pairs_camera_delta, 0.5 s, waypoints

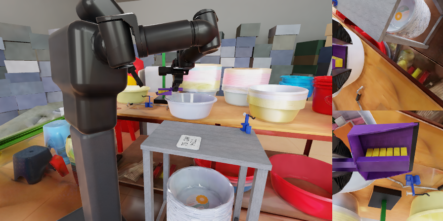R 56 -147 1111, -12 51 85, -8 -86 50, 22. L -159 -162 1036, 48 79 37, -26 -28 92, 42. Camera 360, 0 -96 -28

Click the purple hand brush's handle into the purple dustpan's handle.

R: position x=+99 y=+11 z=+39 rotation rx=-2.8 ry=+6.6 rz=+2.2 grip=-22 | L: position x=+0 y=+0 z=+0 rotation rx=-0.1 ry=+0.0 rz=+0.0 grip=+1
